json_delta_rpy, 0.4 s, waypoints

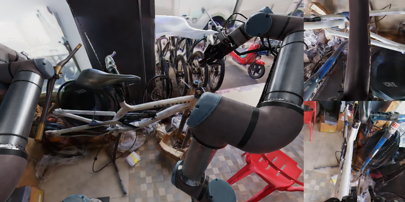R 547 -340 1415, 20 62 -76, 94 9 32, 19. L 567 464 1387, 52 -16 -84, -1 98 -20, 36. Camera -109 -28 1841, 69 -3 -72, -9 -100 -3

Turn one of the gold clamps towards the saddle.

{"right": {"position": {"x": -1.5, "y": 2.7, "z": 2.6}, "rotation": {"roll": 0.7, "pitch": 0.4, "yaw": -1.1}, "grip": 0.22}, "left": {"position": {"x": 12.3, "y": -132.0, "z": 107.4}, "rotation": {"roll": -15.9, "pitch": -2.7, "yaw": 2.6}, "grip": 0.00}}
